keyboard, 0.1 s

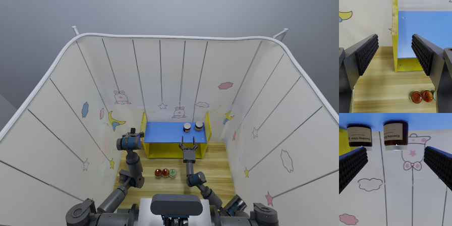R 153 1087 633, 5 20 98, -100 -1 5, 78. L -210 974 600, 6 76 65, 100 -4 -4, 49. Camera 1449, 1 78 63, 100 -1 0

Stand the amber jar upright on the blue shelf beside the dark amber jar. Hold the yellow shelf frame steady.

esc
